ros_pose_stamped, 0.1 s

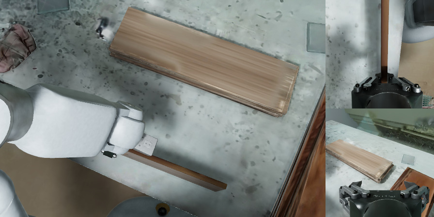R 295 -458 339, 75 31 -58, 38 -93 -1, 102. L 286 164 223, 5 18 -98, -98 22 -1, 15. Camera 135 2 1151, 28 4 -96, 15 -99 0
right_pose: {position: {x: 0.2954, y: -0.4583, z: 0.3386}, orientation: {x: -0.874, y: -0.169, z: -0.447, w: 0.092}}
right_gripper: {position: 0.1018}
left_pose: {position: {x: 0.2858, y: 0.1642, z: 0.2226}, orientation: {x: -0.624, y: 0.776, z: 0.056, w: 0.077}}
left_gripper: {position: 0.0146}

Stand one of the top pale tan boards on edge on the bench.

left_pose: {position: {x: 0.2822, y: 0.1663, z: 0.2227}, orientation: {x: -0.624, y: 0.775, z: 0.058, w: 0.076}}
left_gripper: {position: 0.0000}
